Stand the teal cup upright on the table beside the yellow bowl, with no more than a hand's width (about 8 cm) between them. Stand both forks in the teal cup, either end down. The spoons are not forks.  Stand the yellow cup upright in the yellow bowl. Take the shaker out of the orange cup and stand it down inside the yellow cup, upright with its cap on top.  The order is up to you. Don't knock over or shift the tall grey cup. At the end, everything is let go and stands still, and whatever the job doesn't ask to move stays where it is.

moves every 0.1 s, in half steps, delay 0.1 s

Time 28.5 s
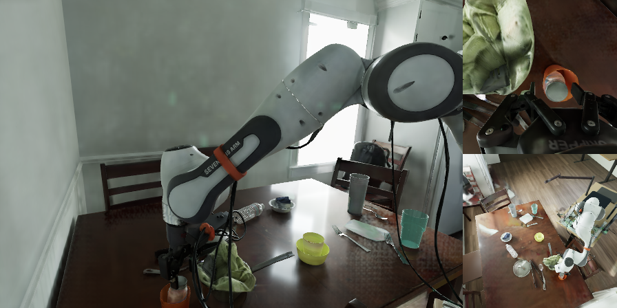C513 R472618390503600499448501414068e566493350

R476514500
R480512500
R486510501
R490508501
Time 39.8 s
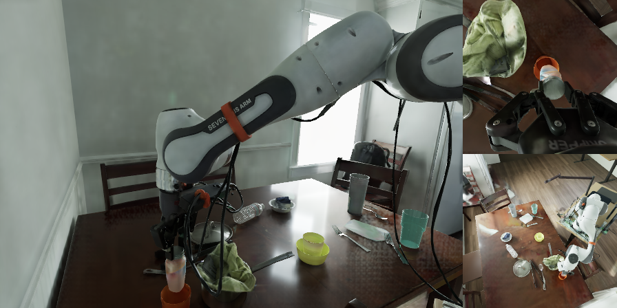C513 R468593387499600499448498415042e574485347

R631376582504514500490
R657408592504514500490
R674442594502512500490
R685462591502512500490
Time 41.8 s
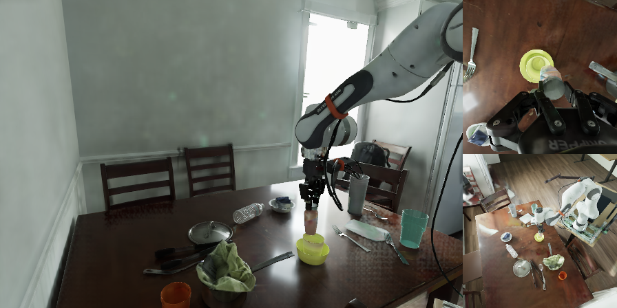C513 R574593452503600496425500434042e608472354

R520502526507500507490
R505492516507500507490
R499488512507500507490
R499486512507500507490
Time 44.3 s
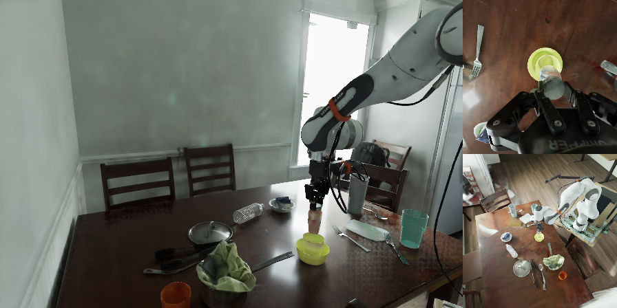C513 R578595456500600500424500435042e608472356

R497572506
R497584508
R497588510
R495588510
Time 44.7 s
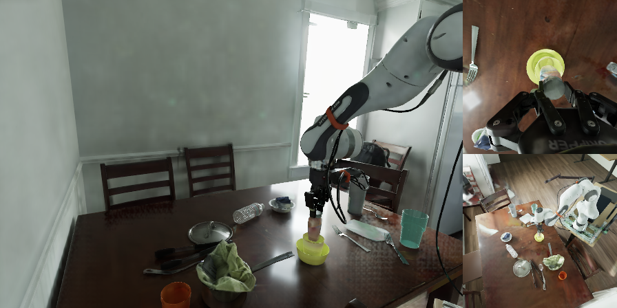C513 R579601455500600500423500436042e607473358

R495586510
R495576508498494500490
R498566504498494500490
R500556502
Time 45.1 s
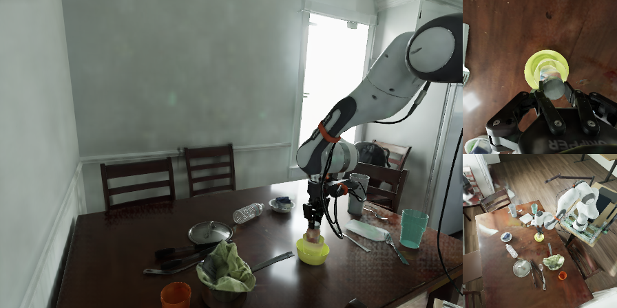C513 R578612455501600500423501436042e601477362

R502550502
R502538502
R502528504
R499520506
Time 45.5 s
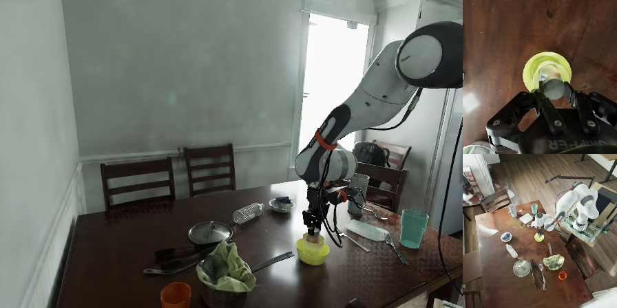C513 R578618454501600500423501436042e599479365

R499516506
R497514506
R499514506
R499510506498498500525
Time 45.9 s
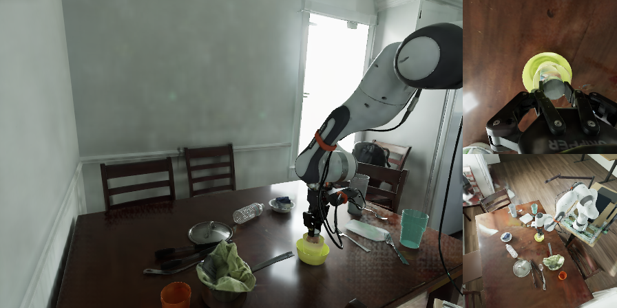C513 R578619454500600500424500435042e599479366

R499510506498498500525
R497510506500500500525
R498508504500500500518
R498502504500500500508
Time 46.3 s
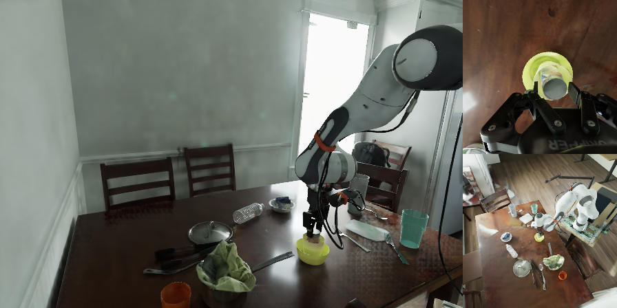C513 R578621455500600499425500434062e599480367

R498496502
R500492500
R500492498
R502494496
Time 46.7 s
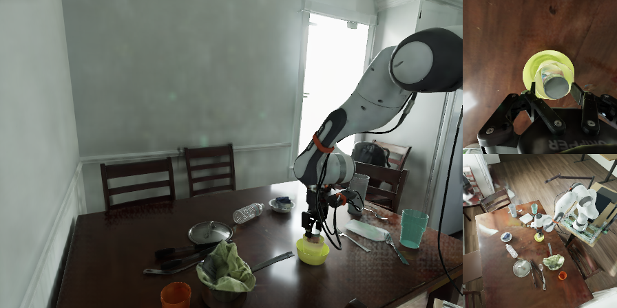C513 R578621456500600500425500434066e598480368

R503496494
R503496494
R503496494
R501496494
R501496494
R501496494
R501496494
R501496494
R503498492
R503500492
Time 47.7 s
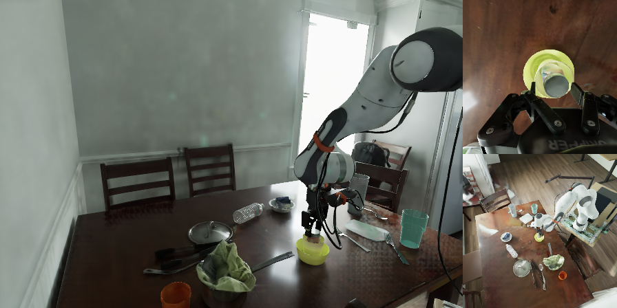C513 R578620456500600500425500434066e598480368

R503500494
hold
hold
hold
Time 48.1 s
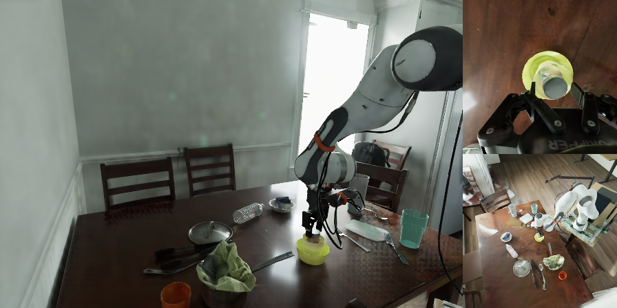C513 R578620455500600499425499434066e599480367

hold
R500486500
R500470502
R508450503
R513432507500502498500
R547430516500510496500
R574432527502518496500
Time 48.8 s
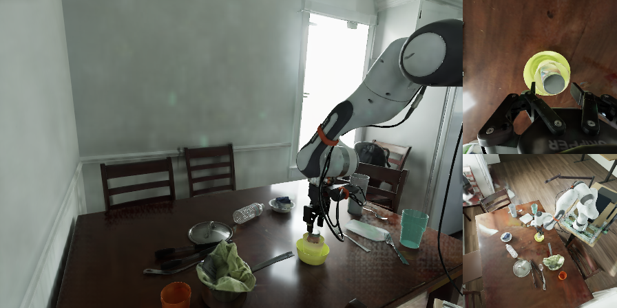C513 R579614455498600499424498435066e601478365

R611444540503536494495
R636456548501552494495
R654468554501564492492
R660474558501570492500
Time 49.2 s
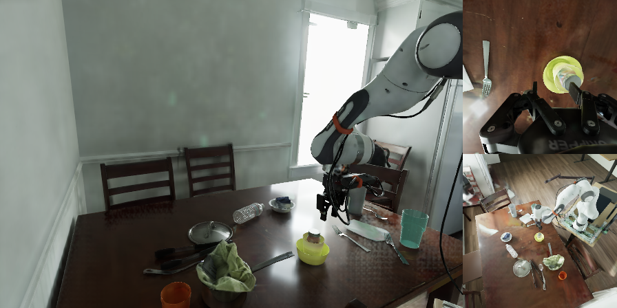C513 R595606460498600499414498449061e607475362

R659480562501572492492
R655484566499572492500
R654490570499572492492
R654496576499574492500
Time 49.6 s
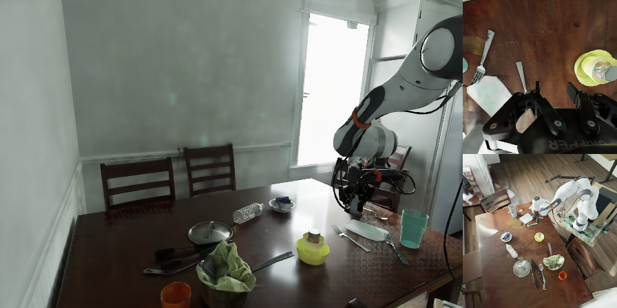C513 R620601465499600500402499481053e612475364

R656504578497574490492
R658508580497574490500
R659510582497574490493
R659512584495574490500
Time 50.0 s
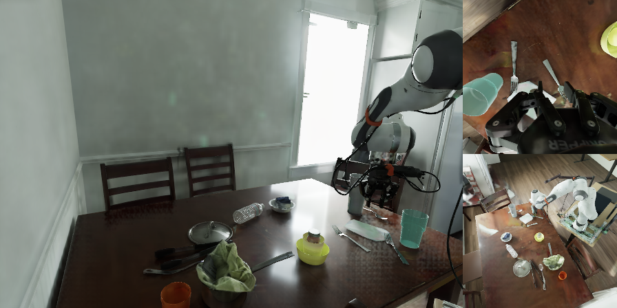C513 R643599472499600500401499517044e614478371

R659514582495572490495
R657516582495568490500
R640518577495552492500
R622520571495538492500
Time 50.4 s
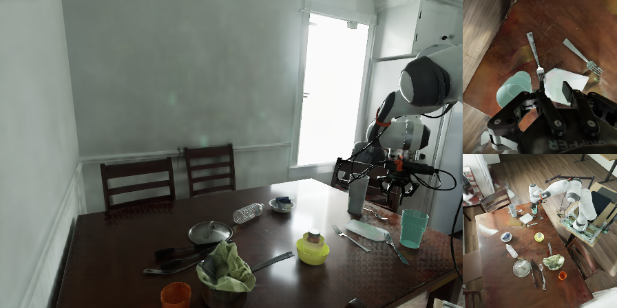C513 R666598480500600499413500549038e617485381

R591520562495522492500
R566520552495514493500
R536520543497508494500
R517520534497506494500
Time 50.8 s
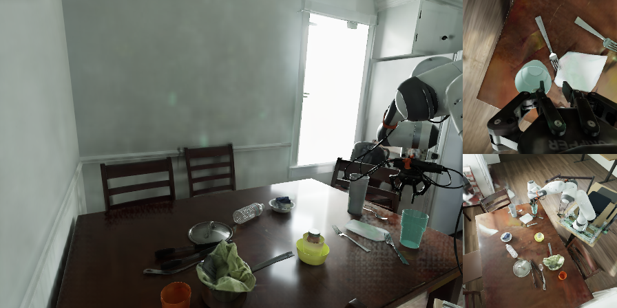C513 R679598485501600498419501558038e621492389

R506518529496504496500
R502516524496504496500
R502516522496504496500
R502516520498504496500
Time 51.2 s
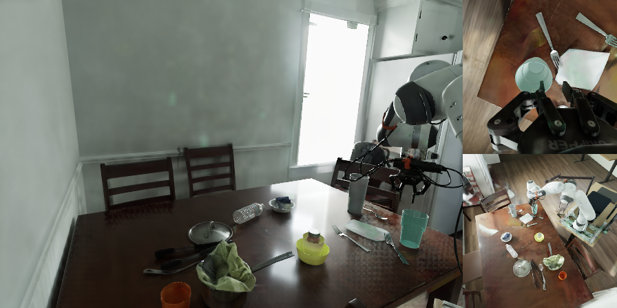C513 R681599487501600498419502559038e622494391

R503516516
R503514512
R503508506
R504500502
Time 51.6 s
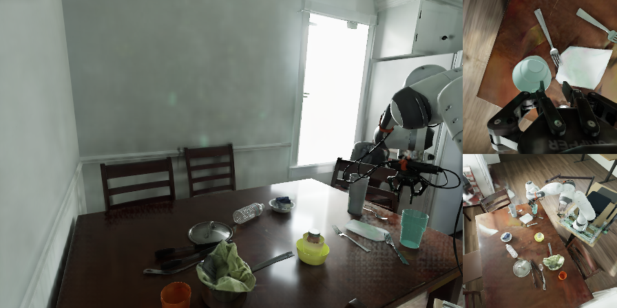C513 R681601489503600497420504560038e621496393

R502496500
R498494498
R496494498
R494496495
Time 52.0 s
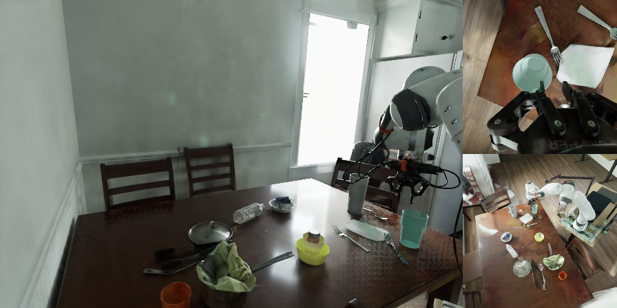C513 R682601489504600497420505560038e622497393

R494496495
R494496495
R496496496
R496496496
R496496496
R497498494
R499500494
R499502494
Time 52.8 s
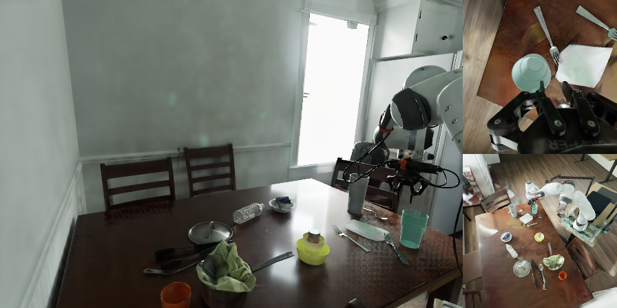C513 R681601490503600497420504560038e622497393

R499502494
R498502496
hold
hold
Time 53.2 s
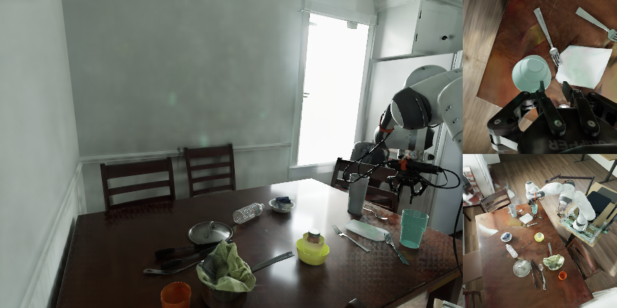C513 R681601489503600497420504560038e622496393

hold
R502522498
R502546496
R502568496
R508584503
R513584507
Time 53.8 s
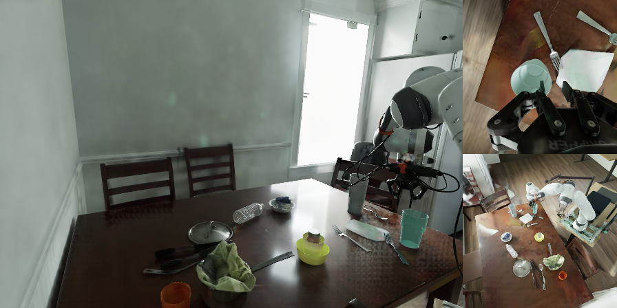C513 R680605487502600495420504560038e621497393

R517580512
R519558516
R519536518
R516520520
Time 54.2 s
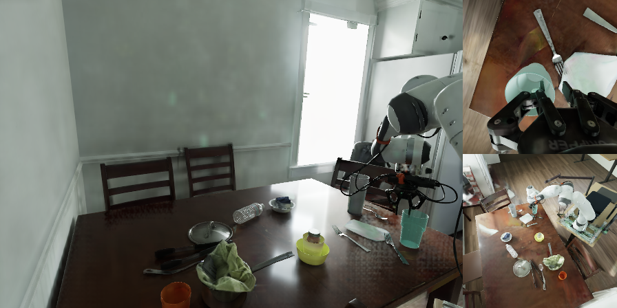C513 R679615486502600495421505561038e621500395

R514512519
R514512519
R513512517
R511512513
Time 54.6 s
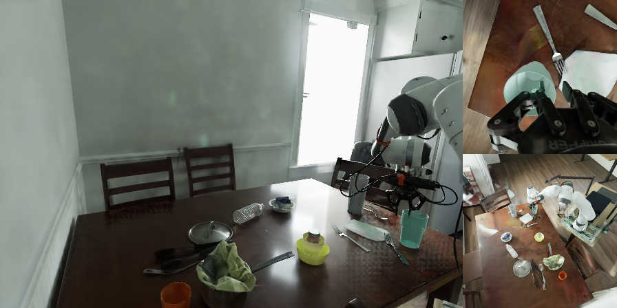C513 R680616486502600496420504560038e622500396

R507508511
R503504508500500500462
R501500506500500500462
R500498502500500500465
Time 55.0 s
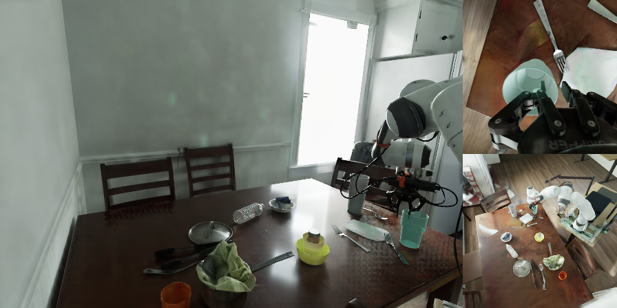C513 R682617488503600497420504560036e622502397

R498496500498500500475
R498496498498500500485
R498498496498500500494
R499498494498500502494
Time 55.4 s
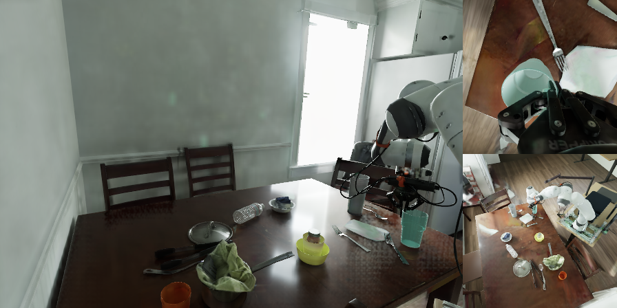C513 R682617489503600498420504560006e622502397

R499498494498500502494
R499498494
R498498496
R498498496
R498498498
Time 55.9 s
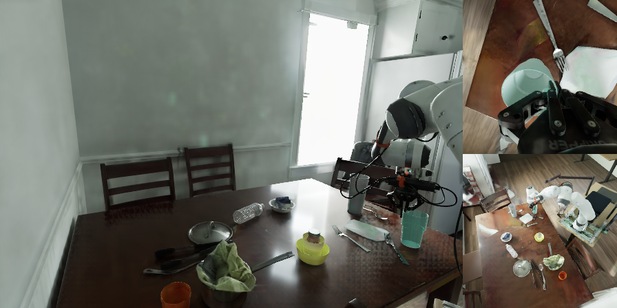C513 R682617488503600497420504560006e622502397

R498482498
R500468498
R500456498
R500446496
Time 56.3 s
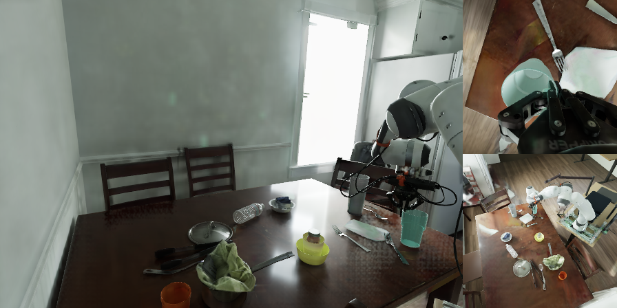C513 R681616489502600497420504560006e622502397

R503454492
R503466490
R503480490
R503488488
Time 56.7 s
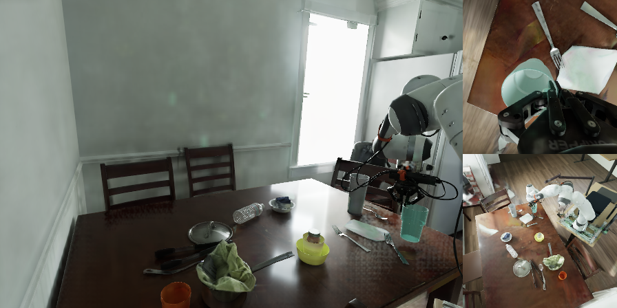C513 R681611489501600497420503560006e623500396

R501492490
R499494492
R497496494
R495498493
